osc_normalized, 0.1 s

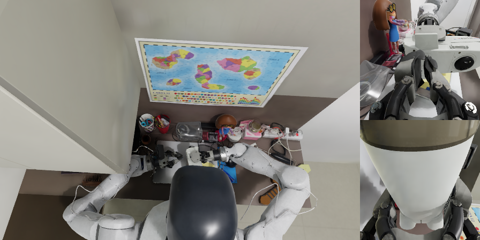R 348 -18 161, -21 97 -9, -1 9 100, 76. L 349 39 186, 23 -97 9, -97 -22 3, 0. Camera 68 41 1277, 41 1 -91, 6 -100 1

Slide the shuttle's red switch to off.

[0.000, 0.000, 0.000, 0.000, 0.000, 0.000, 0.40, 0.002, -0.016, 0.008, 0.000, 0.000, 0.000, 1.00]
